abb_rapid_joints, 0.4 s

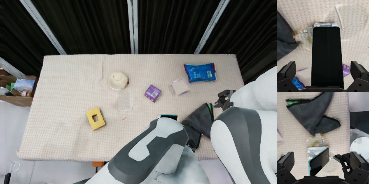R joints 1 -41 1 -152 1 113 45, 340 -238 328, 3 1 -100, -100 -2 -3, 85. L joints -7 -6 -49 -151 53 153 30, 297 -117 163, 50 1 -86, -2 100 0, 85. Camera 196 6 860, 39 4 -92, 8 -100 -1
T_ROB_R: MoveAbsJ [0.8,-40.6,0.7,-152.1,1.1,113.2,44.9], vmax, fine, tool0;
T_ROB_R: g_MoveTo 84.9;
T_ROB_L: MoveAbsJ [-7.4,-5.9,-49.2,-150.6,53.2,153.5,30.0], vmax, fine, tool0;
T_ROB_L: g_MoveTo 84.9;

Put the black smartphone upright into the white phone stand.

T_ROB_L: MoveAbsJ [-8.1,-7.3,-49.2,-152.0,50.6,153.4,31.3], vmax, fine, tool0;
T_ROB_L: g_MoveTo 85.0;
